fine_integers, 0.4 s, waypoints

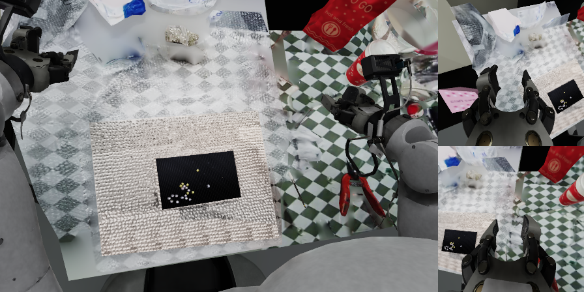R 407 -211 190, 73 18 -65, 17 -98 -9, 50. L 460 317 212, 72 -30 -62, -31 -95 10, 48. Camera 146 207 739, 27 -27 -93, -8 -96 26
40662,-21104,18968,-27219,-1744,-12295,4986,46031,31672,21227,26175,-3586,12367,4763

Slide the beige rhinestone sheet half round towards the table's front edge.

35317,-18015,16644,-27009,-1085,-10021,0,45781,30178,18440,26074,-3244,10435,0
